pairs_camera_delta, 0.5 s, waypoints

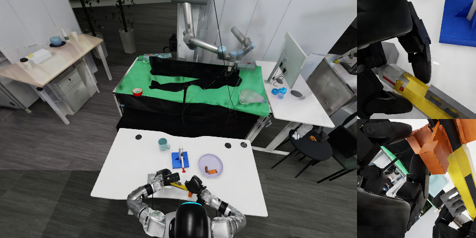R 98 434 1029, 11 17 98, -95 -27 15, 23, tips -9 69 131, -7 101 128, -48 45 62. L -55 432 1052, 33 83 46, -21 54 -82, 27, tips 5 -71 131, 6 -103 130, -40 -46 63. Camera 1163, 2 -66 -75

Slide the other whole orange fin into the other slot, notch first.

R: position x=+0 y=-1 z=-1 rotation rx=+0.7 ry=-0.2 rz=+0.2 grip=+21 thumb thumb_x=-1 thumb_y=-4 thumb_z=+1 index index_x=-1 index_y=+2 index_z=+1 | L: position x=+1 y=-1 z=+0 rotation rx=+0.3 ry=+0.5 rz=+0.2 grip=-27 thumb thumb_x=+0 thumb_y=+0 thumb_z=+0 index index_x=+0 index_y=+0 index_z=+0
